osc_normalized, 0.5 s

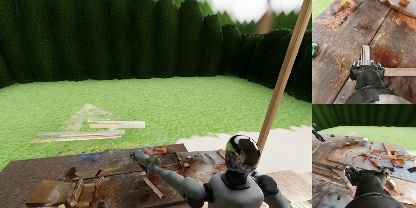R 295 -331 127, 77 24 -59, 28 -96 -3, 102. L 638 463 12, 17 -26 -95, -84 -55 0, 43. Camera -537 530 1299, 91 -14 -39, -15 -99 0

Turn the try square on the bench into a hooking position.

[0.000, 0.000, 0.000, 0.000, 0.000, 0.000, -1.00, -0.001, 0.001, 0.002, -0.004, 0.005, 0.001, -0.25]
